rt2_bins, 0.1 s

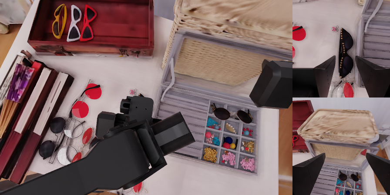R 357 -298 298, 79 1 -61, 1 -100 0, 86. L 281 -54 67, 46 -1 -89, -4 -100 -1, 41. Camera 201 -49 557, 29 -4 -96, 9 -99 7

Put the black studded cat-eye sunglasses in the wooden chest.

0 128 128 128 128 128 128 0 130 128 122 128 128 128 130
